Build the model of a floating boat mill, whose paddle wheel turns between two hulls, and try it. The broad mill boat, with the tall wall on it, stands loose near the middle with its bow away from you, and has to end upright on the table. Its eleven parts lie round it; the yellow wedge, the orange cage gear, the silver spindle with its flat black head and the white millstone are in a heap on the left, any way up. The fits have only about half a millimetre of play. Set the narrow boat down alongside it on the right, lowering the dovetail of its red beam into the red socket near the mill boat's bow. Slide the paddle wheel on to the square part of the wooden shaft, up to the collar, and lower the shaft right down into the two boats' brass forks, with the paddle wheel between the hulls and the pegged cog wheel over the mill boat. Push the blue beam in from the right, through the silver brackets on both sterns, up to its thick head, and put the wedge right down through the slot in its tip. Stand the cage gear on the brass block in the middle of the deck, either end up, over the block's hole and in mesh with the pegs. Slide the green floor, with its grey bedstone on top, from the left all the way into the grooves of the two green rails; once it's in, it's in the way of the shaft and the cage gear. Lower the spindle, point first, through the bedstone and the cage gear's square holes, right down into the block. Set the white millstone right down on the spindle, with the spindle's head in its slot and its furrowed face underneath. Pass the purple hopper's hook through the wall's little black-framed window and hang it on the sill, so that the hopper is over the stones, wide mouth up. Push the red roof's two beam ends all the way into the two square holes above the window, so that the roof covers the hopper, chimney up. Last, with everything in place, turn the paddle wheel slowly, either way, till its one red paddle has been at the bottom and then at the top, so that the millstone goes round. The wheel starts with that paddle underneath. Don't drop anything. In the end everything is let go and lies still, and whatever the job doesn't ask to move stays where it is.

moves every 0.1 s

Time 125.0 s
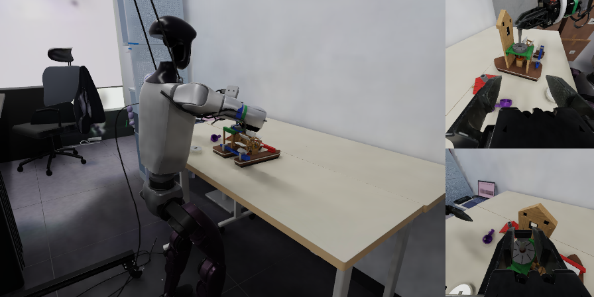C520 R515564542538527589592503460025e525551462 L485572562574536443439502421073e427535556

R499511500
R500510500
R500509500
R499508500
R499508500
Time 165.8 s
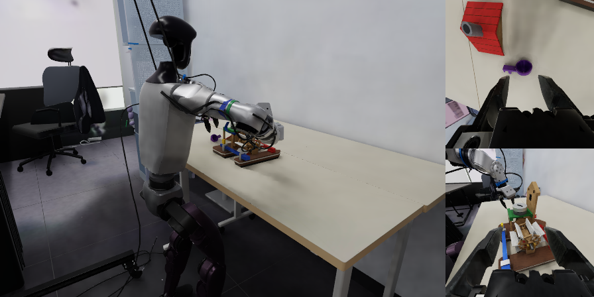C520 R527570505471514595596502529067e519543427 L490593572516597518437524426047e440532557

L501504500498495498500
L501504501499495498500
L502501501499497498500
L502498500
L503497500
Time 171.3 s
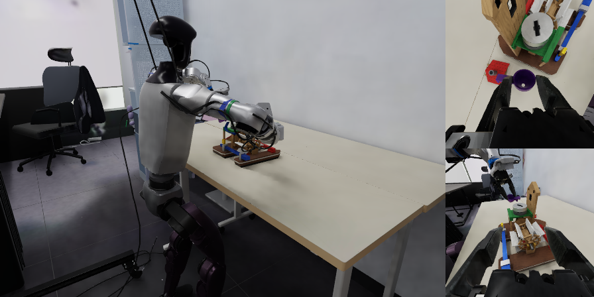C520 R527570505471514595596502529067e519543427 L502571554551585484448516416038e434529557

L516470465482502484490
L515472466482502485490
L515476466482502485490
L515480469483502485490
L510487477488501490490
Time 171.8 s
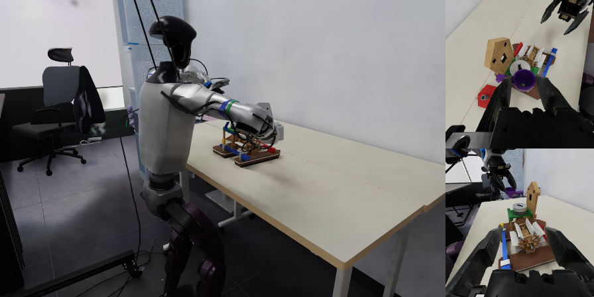C520 R527570505471514595596502529067e519543427 L508561541567566466448508415038e431530556

L509494481490501491490
L508499482490501492490e499513501
L508501482490501492490e499515501
L507498485492501493490
L508496491495501494490
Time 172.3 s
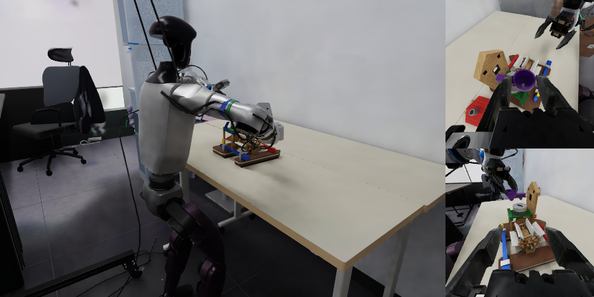C520 R527570505471514595596502529067e519543427 L511561536573555459448505414038e431534557

L508500494496501496490
L508502497496500498490
L508504501497499499490
L507506501497499499490
L506506501
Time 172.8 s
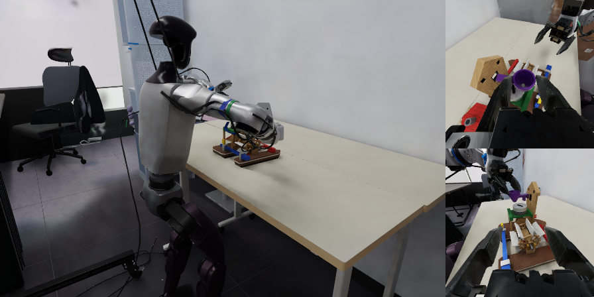C520 R527570505471514595596502529067e519543427 L515562535574551457448504415038e433536557

L504505500
L502503500
L500502499
L500501499
L500501498
L500502499
L500502499
hold
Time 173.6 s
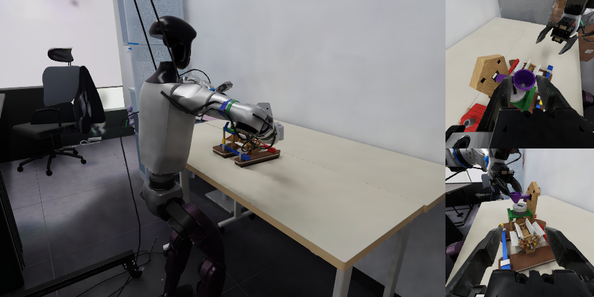C520 R527570505471514595596502529067e519543427 L515563535575551457448504415038e434537557

hold
hold
L501500500499501500490
L502499501499502501490
L502499501
L501499501
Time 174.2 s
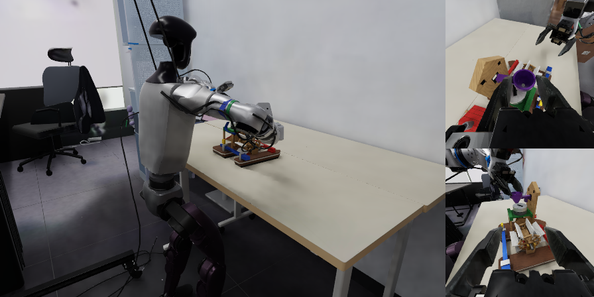C520 R527570505471514595596502529067e519543427 L516562535574550455447501415038e435537557

hold
hold
L501500501
L502500502
L502500502
L502500502
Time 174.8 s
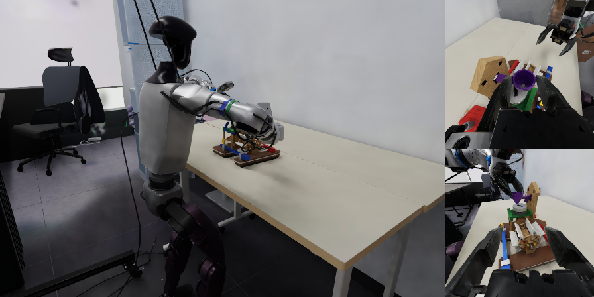C520 R527570505471514595596502529067e519543427 L517562535574550455447502415038e435537557

L503500501
L503500501
L502499502500503500490
L501499503500506500490
L500499504501509499490
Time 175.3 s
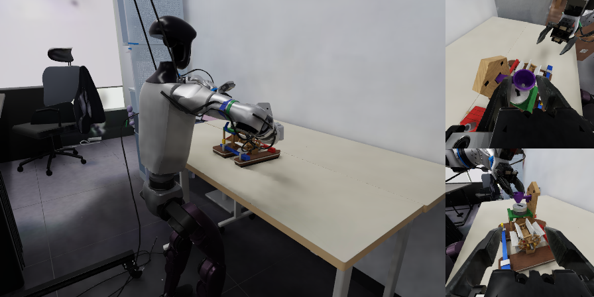C520 R527570505471514595596502529067e519543427 L517563536571551452444501417038e437538557

L500499505501510499490
L500499505501510499490
L501499505501510499490
L501499505501510499490
L501499505501510499490
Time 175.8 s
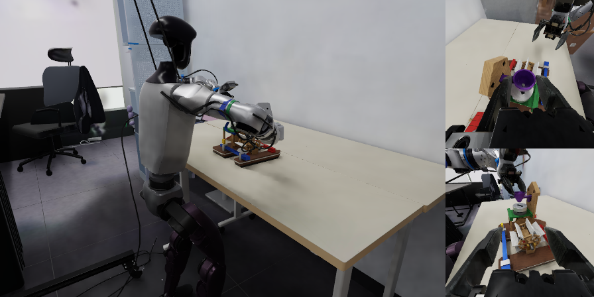C520 R527570505471514595596502529067e519543427 L517563538564551442432501427038e440539557

L501500503500507499490
L500502502500504499490
L500503501
L501504500
L501506500
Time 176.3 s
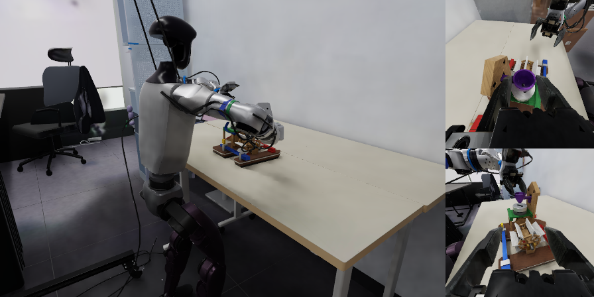C520 R527570505471514595596502529067e519543427 L517564539561550439428501430038e442540557

L500507500
L500505499
L500502499
hold
hold
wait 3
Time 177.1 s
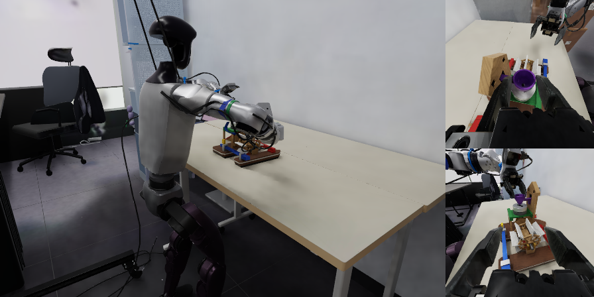C520 R527570505471514595596502529067e519543427 L517565539561550438428502430038e442540557

L500502500501500500515
L500501500501500500515
L500501500500500500511
hold
hold
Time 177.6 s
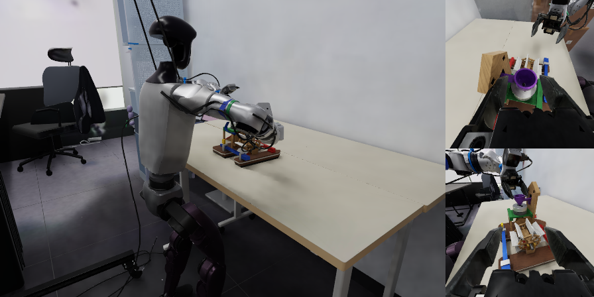C520 R527570505471514595596502529067e519543427 L517566539561550439429502430051e442540557

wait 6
L496485503
L492471506
L489463512499498500500
L489462516498496500500
L493485524497489499500
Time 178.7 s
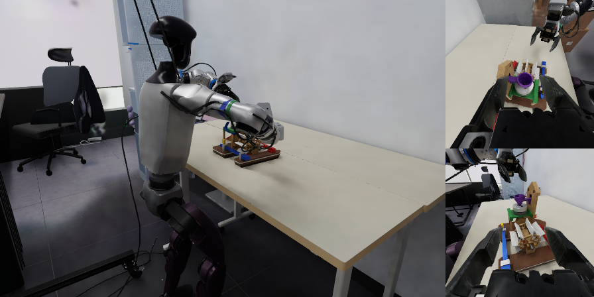C520 R527570505471514595596502529067e519543427 L514554544564550441431503428051e439535557

L498506529497483497500
L500520532497480496500
L502520532498480494500
L503512522498486495500
L503513522499486495500
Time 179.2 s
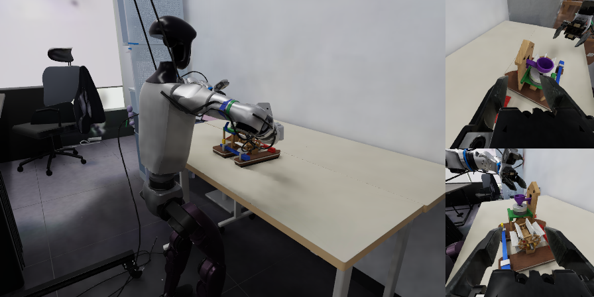C520 R527570505471514595596502529067e519543427 L514563556579546458452503412051e433539557

L502518526499484495500
L501517521498487496500
L502517522498487496484
L502521525499485496484
L501520523499486497491
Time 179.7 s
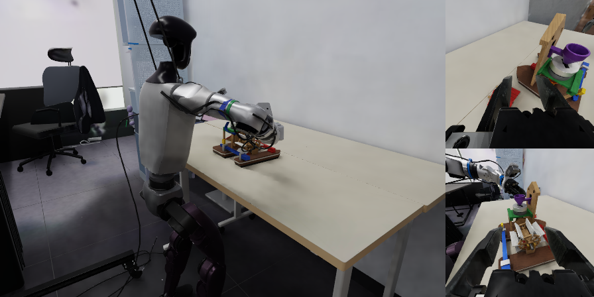C520 R527570505471514595596502529067e519543427 L514573566588541475472502404037e432544556

L500519522499487496500
L500519521499488496500
L500520520499488497500
L500515518500490498500
L499513514500492499500
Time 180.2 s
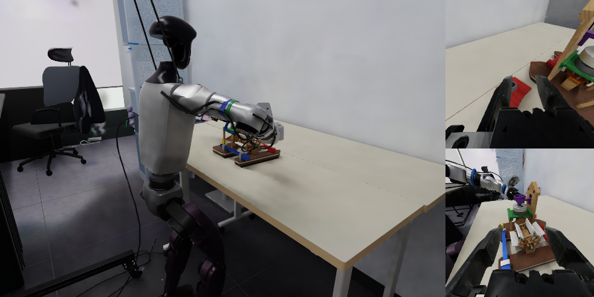C520 R527570505471514595596502529067e519543427 L515581574592537489488502401037e433550555

L498512512500494499500
L498511509500495499500e501511497
L499509508500496500500
L499507507501496500500
L498507508501496500500
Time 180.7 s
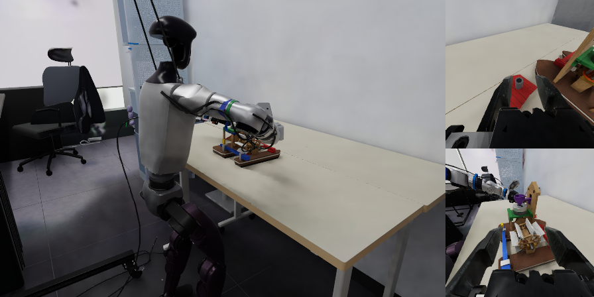C520 R527570505471514595596502529067e519543427 L515585577593535496495501400037e434554554

L498508506500497500500
L499507506500497500500
L499505504
L498503502
L498502501
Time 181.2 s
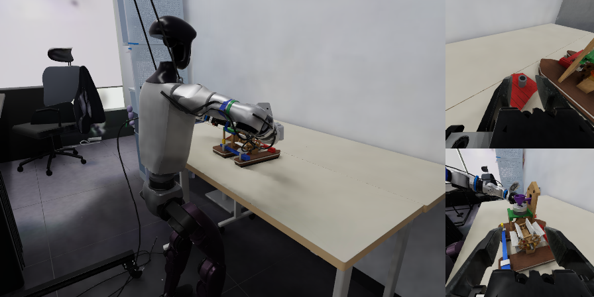C520 R527570505471514595596502529067e519543427 L515586579594535498498501400037e435555554

L498502500
L499502500
L499502500
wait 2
L507510500
L515519499
L513516501
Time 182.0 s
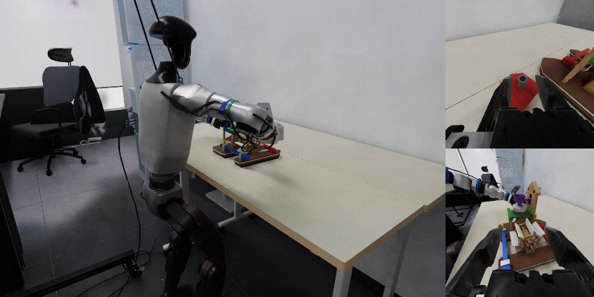C520 R527570505471514595596502529067e519543427 L518590579594534499498500400037e438558553

L510515503
L510514501
L509511500
L503505502
hold
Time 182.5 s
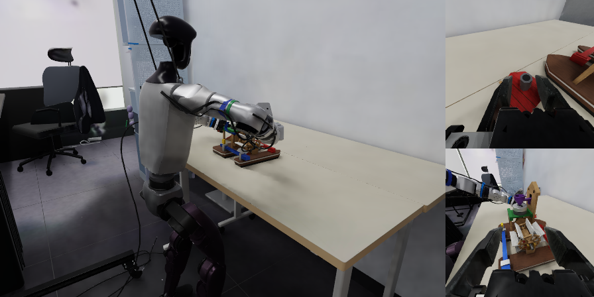C520 R527570505471514595596502529067e519543427 L521595580594535500500501400037e444561551

L502500498501502501471
L502500496500502501471
L502500496500502500484
L502501497500501500491
L501501498500501500491
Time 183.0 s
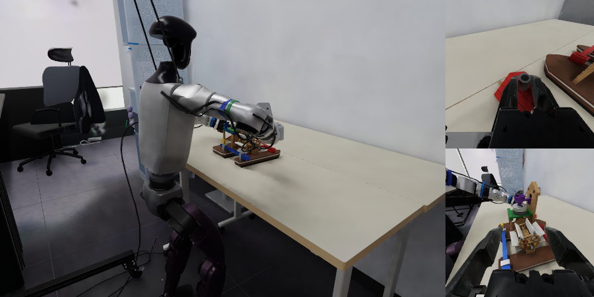C520 R527570505471514595596502529067e519543427 L521594579594535499498502400018e444560551

L500501499500500500491
L500496500
L500490501
L499482501
L500476501
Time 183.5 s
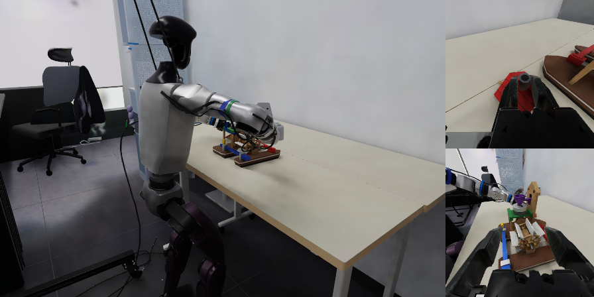C520 R527570505471514595596502529067e519543427 L520592579593537498497502400018e442559552

L502480499
L503488499
L502493502
L501493504
L501493504
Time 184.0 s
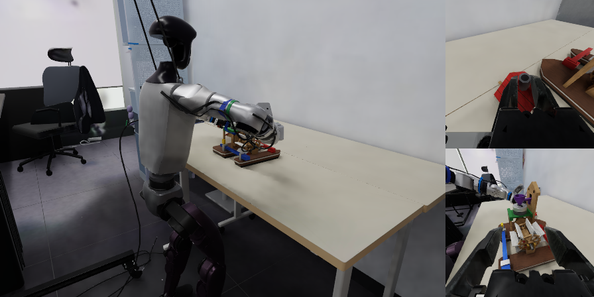C520 R527570505471514595596502529067e519543427 L521589578593537497497501400018e441557553

L501493504
L501495503
L500497502
hold
hold
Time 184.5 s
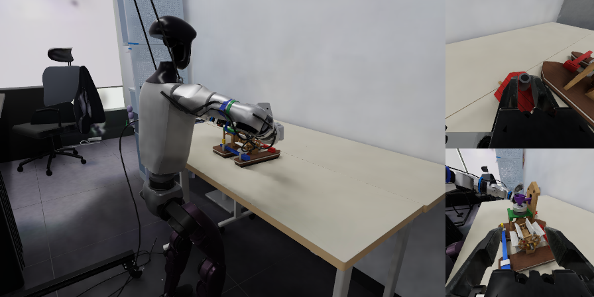C520 R527570505471514595596502529067e519543427 L521588579593535498498501400018e440556554

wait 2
L496486496
L492472491500501500490
L489457482499504500490
L489451475498505500490
L487447473498505500490
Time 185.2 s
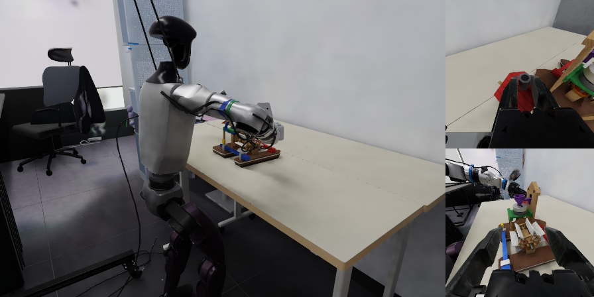C520 R527570505471514595596502529067e519543427 L516571576593536497496503400018e431546556

L487446472498506500490
L487445472498506500490
L487444474498505500490
L486447472497505500490
L486449470497505500490
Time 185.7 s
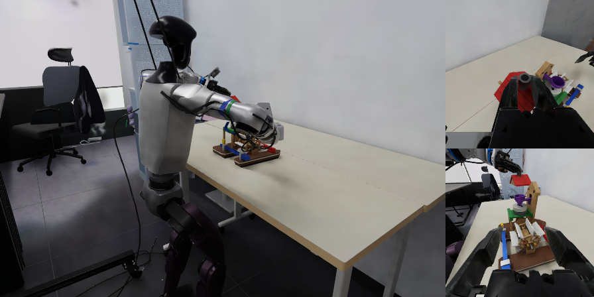C520 R527570505471514595596502529067e519543427 L509545566593535491489503401018e422531554

L487458460497505500490
L489466452498506501490
L496492454498505501490
L502511460498503501490
L505522467498502500490
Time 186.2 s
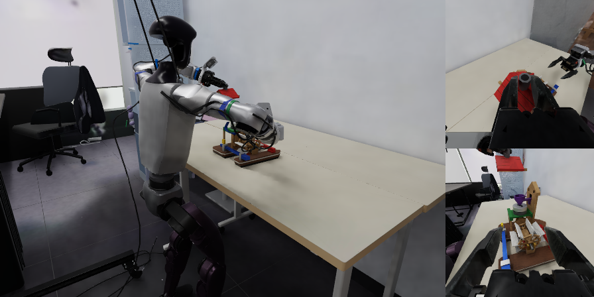C520 R527570505471514595596502529067e519543427 L507538546592536483481502402018e418525550

L507522473
L507524481e506516508
L506522486499500500490e507519508
L505515491
L504508494503500499490
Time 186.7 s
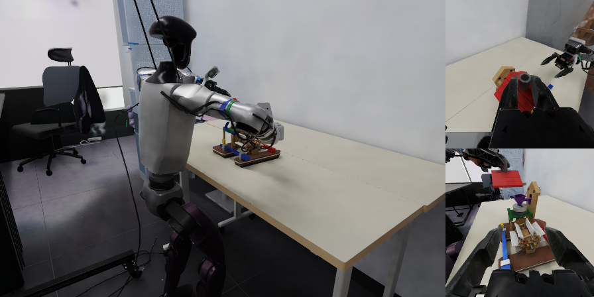C520 R527570505471514595596502529067e519543427 L509546537592535480479500402018e420530553

L506510499
L507510503
L507511505
L507511507
L507510506
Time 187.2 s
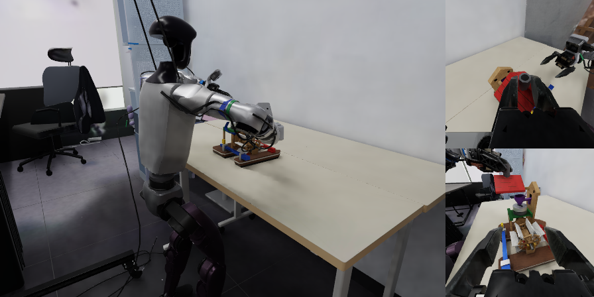C520 R527570505471514595596502529067e519543427 L511548535592535479478501402018e423534554

L508509506
L506509506
L504507506
L502505506
L501504505
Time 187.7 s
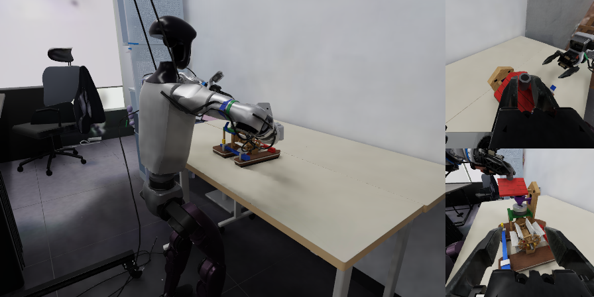C520 R527570505471514595596502529067e519543427 L513550536592535480478501402018e425536555

L501503504
L501503504
L501503503
L500503502
L500502501
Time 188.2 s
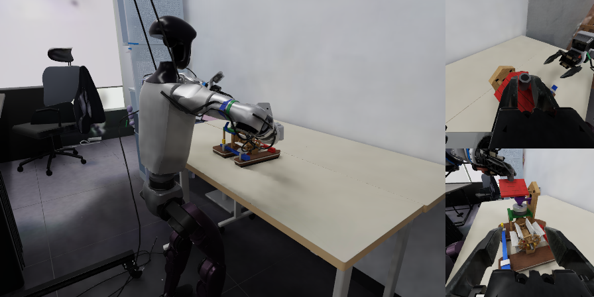C520 R527570505471514595596502529067e519543427 L513551536592535481479501402018e425536555

hold
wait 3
L501500500
L502500501
L503500502
L503499502
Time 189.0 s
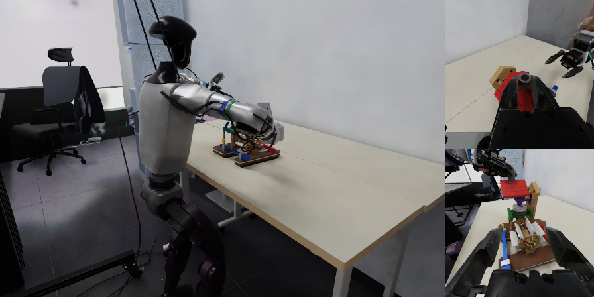C520 R527570505471514595596502529067e519543427 L514551537592535481480501402018e426537555

L502499502
hold
hold
hold
L501499500
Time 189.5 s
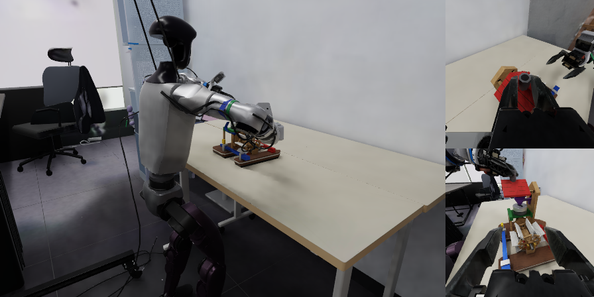C520 R527570505471514595596502529067e519543427 L514551538592536482480501402018e426537556

L502500500
L503500501
L503500502
L504500504
L506500505
